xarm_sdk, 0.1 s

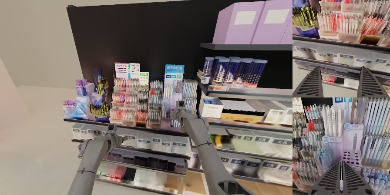R 661 -191 187, 92 0 -40, 0 -100 0, 5. L 533 221 44, 77 -1 -64, -1 -100 0, 119. Base. Camera -108 24 678, 90 -1 -44, -1 -100 -1
right.set_servo_cartesian([660.6, -190.6, 187.1, 180.0, -66.6, -0.1])
right.set_gripper_position(33)
left.set_servo_cartesian([533.4, 221.4, 43.7, 179.9, -50.4, -0.5])
left.set_gripper_position(842)
base.move(0.0, 0.0, 0.0)

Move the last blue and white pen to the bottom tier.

right.set_servo_cartesian([662.1, -190.0, 181.7, 179.9, -66.6, -0.1])
right.set_gripper_position(5)
left.set_servo_cartesian([533.4, 221.4, 43.6, 179.9, -50.4, -0.5])
base.move(-0.1, 0.0, 0.0)
